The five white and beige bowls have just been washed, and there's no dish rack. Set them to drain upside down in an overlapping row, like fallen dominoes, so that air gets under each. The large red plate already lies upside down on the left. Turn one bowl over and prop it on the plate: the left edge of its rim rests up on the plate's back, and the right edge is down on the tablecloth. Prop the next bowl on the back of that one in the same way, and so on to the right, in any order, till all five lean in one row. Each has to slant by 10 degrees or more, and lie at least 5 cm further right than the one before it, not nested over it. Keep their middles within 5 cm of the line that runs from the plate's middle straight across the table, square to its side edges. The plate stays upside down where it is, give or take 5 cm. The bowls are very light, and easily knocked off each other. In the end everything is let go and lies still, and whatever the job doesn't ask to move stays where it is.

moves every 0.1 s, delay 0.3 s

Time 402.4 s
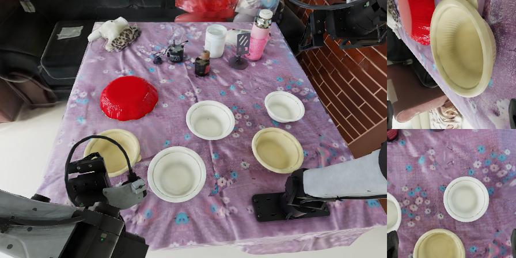C556 R577566353494587548599501510098 L453614294479556580512583446098

hold
L496509510499500501500
L491516519499499502500
L484516523500499505500
L484513523501500507500
L489510520501501506500
L490507517501501505500
L490505515501501505500
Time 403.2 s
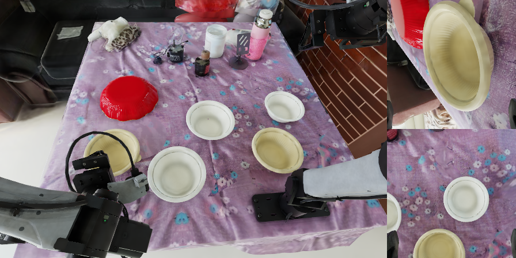C556 R577566353494587548599501510098 L453620300480557579515582445098

L490505513501501505500
L489504510501500505500
L493501506501501504500
L497499503
L500499502500500500500
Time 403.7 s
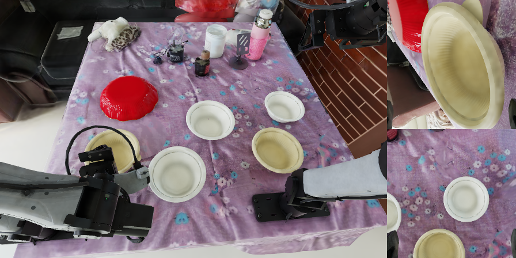C556 R577566353494587548599501510098 L452622304479556580512583445098

L502498502
L504498501
L504498501
L502499501
hold
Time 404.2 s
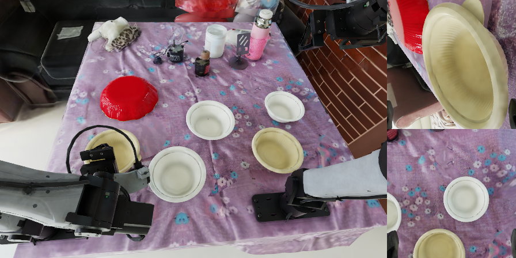C556 R577566353494587548599501510098 L453622304480556580511583445098

hold
hold
L500500501500500499460
L500500501500500499460
L499500501500500500460
L499499501500499500460
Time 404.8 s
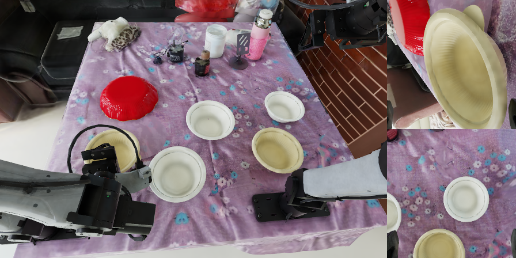C556 R577566353494587548599501510098 L453622304480556580511583445077

L499499501500499500460
L499500501500499499473
L499500501500499499489
L499500501500499500494
L498500501500499500494
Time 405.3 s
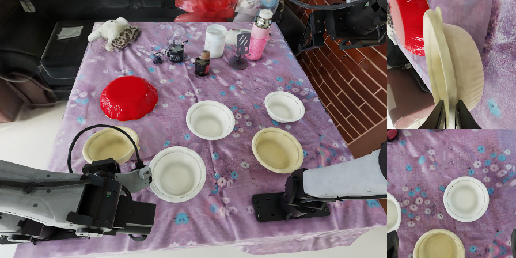C556 R577566353494587548599501510098 L454622304480556581511583445006

L499500501500499500494
L499489501495494496494
L500478501490488492494
L502475499486485487494
L503480497484484485494
L503486495482484486494
L504488494481484486494
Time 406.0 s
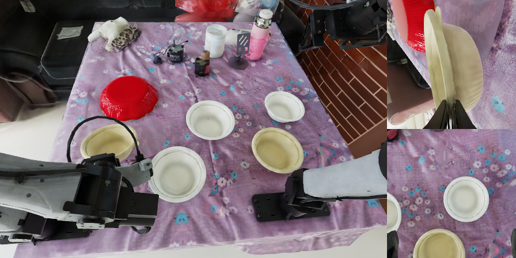C556 R577566353494587548599501510098 L455615305477561575522579442006

L506487494481485485494
L506486494481485484494
L508486494481486483494
L510486494481487483494
L511485495480487483494
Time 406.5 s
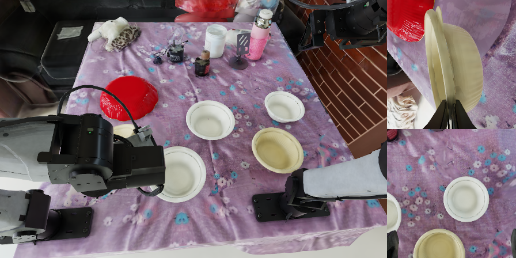C556 R577566353494587548599501510098 L458608306476579557549560437006

L512485495480488483494
L515484497481488482494
L516484497481489482494
L517482499481489481495
L519480500481490480494
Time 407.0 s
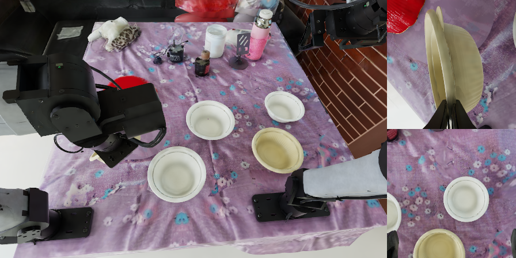C556 R577566353494587548599501510098 L463600308488592536572534440006

L520480503481490480495
L522481505481491479495
L522483509481491478495
L523483511481492478495
L524485517481493477495
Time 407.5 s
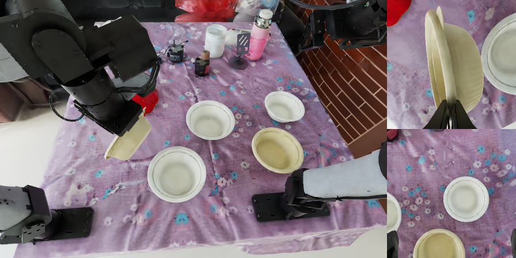C556 R577566353494587548599501510098 L469591314507598519587504451006

L525486521482493476495
L523491525483493475495
L522492528484493474495
L518493518488496479495
L516495519490497479495
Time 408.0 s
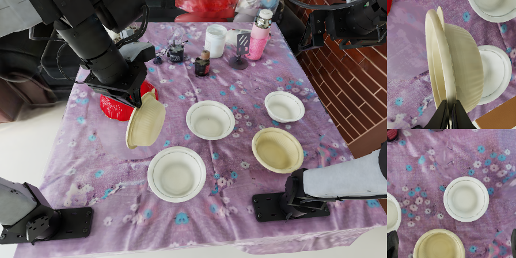C556 R577566353494587548599501510098 L476586327532595503591471470006

L514495525491496478495
L511496524492497481495
L507505523489496481495
L505509524489496479495
L502510521489496481495
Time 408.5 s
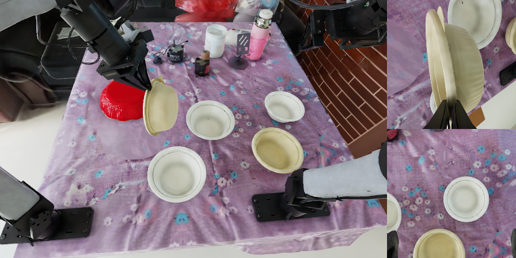C556 R577566353494587548599501510098 L478587338549587498586452482006

L498514520489496480495
L497514522490496479495
L495512522491496479495
L492514521491496479495
L490514521493496477495
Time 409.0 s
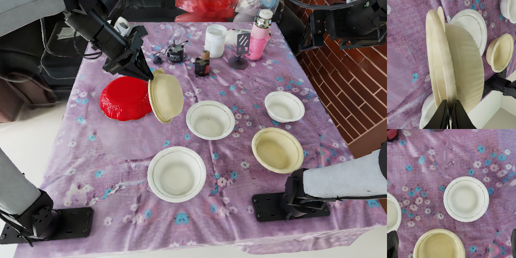C556 R577566353494587548599501510098 L476592353567574499574433495006

L490513519493497479495
L486515516494497479495
L485516516495497478495
L481518516496496477495
L482522511496497478495
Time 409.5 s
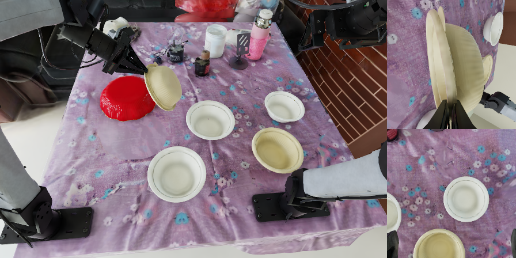C556 R577566353494587548599501510098 L471599364579561503561421503006

L486523503496498481495
L490520498496500483495
L493516497496500485495
L494512497497500487495
L496508495497500489495
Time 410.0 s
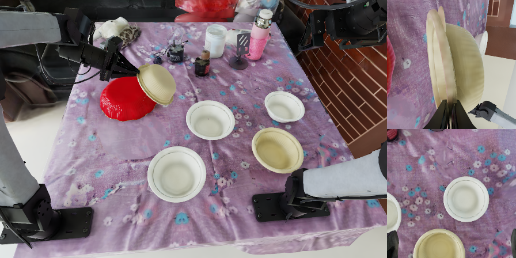C556 R577566353494587548599501510098 L463609372588547509546412508006

L497505494497501490495
L497505494498501490495
L501500498500501492495
L504494501502502494495
L505493499501502494495
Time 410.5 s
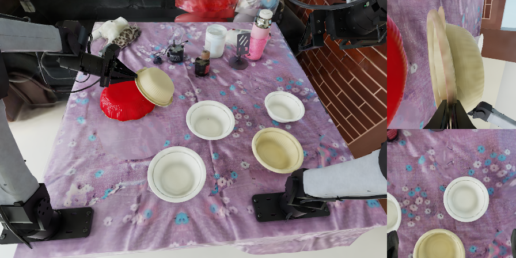C556 R577566353494587548599501510098 L460613373591541510540409508006

L504493498500502494495
L503493499500502494495
L503493498500502494495
L503494498500502494495
L503494498499502494495
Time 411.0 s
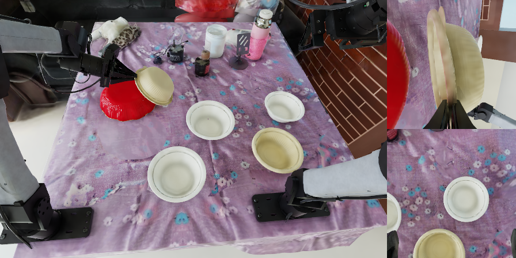C556 R577566353494587548599501510098 L460613374591540512540408506006

L503494498499502494495
L503494498500502494495
L503494498500502494495
L503493497499502494495
L503494497499502494495
L503494497500502494495
L503493497500502494495
L499501499499501495495
L496507500498500495495
L495510500498500496495
L496511498498501495495
L497510497499501494495
L498508496499501493495
L499506495498501493495
L499507493497501493495
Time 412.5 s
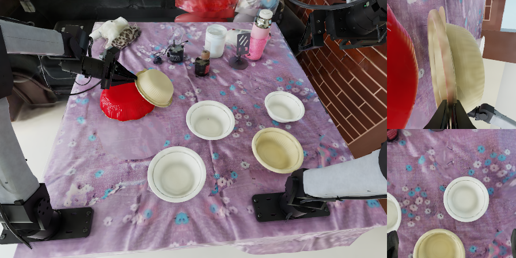C556 R577566353494587548599501510098 L459617375591540511540409507006

L502505495499502494495
L505502497500503496495
L504501497500503496540
L503501497500502496540
L502499497499501496531
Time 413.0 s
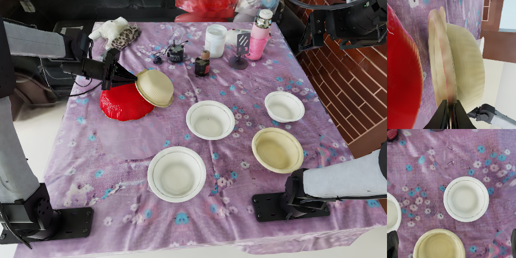C556 R577566353494587548599501510098 L459618376591539511538408506006

L502498497499501496508
L501498497499501496500
L501498497499501496500
L502498497499501496500
L502498497499501496500
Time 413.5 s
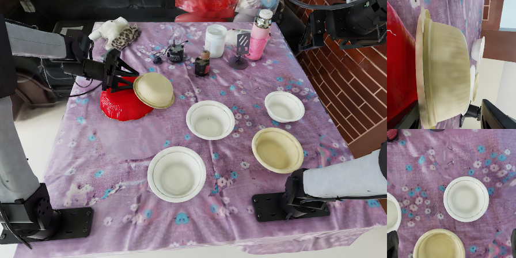C556 R577566353494587548599501510098 L459619376592539511538408506052

L501498497499501496500
L501498497499501496500
L502498497499501496500
L502498497499501496500
L502498497499501496500
L501498497499501496500
L501498497499501496500
L502498497499501496500
L502498497499501496500
L502498497499501496500
L502498497499501496500
L502498497499501496500
L502498497499501496500
L502498497499501497500
L501499497499501497500
L501501498
L501501498
L501501498
L500501498
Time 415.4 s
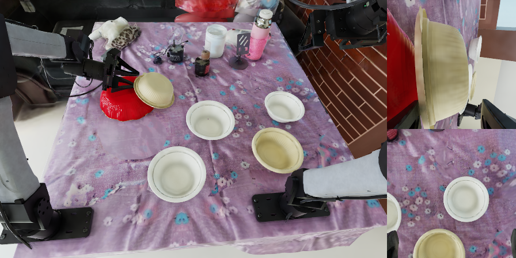C556 R577566353494587548599501510098 L460618376593536510536407505052

L500501498
L494498498499500499500
L488495497498499498500
L483491497
L478487501
L498476488502502504540
L518467474501504509540
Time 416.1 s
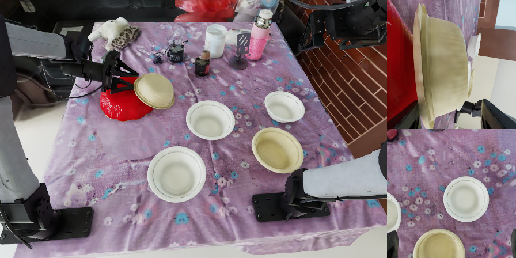C556 R577566353494587548599501510098 L458617374593536509535407510052

L531469466500504513524
L537473464501503515507
L532487468498500515500
L527499469495496515500
L525502468495493514500
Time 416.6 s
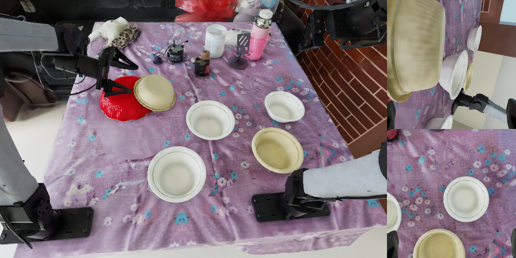C556 R577566353494587548599501510098 L463608365590543505542410508097

L525500467496492514500
L523497466497490512500
L521497466498487511500
L518498466497486510500
L517498466497484507500
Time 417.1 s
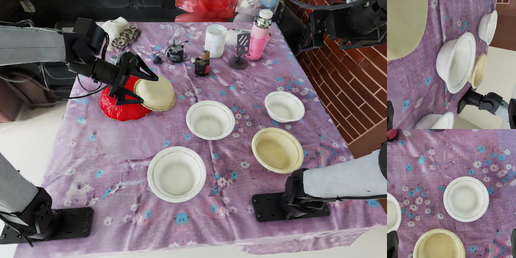C556 R577566353494587548599501510098 L477608352583555506555417508097

L516498467499482504500
L513499469498481503500
L515507479497482502500
L515515491496483502500
L513521496495485502500
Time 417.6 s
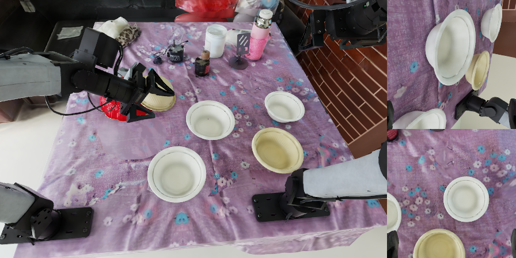C556 R577566353494587548599501510098 L487606336579559516558419513097

L510520497495487502500
L507519499496489503500
L502516500497491503500
L501502505501493502500
L503490510504495500500
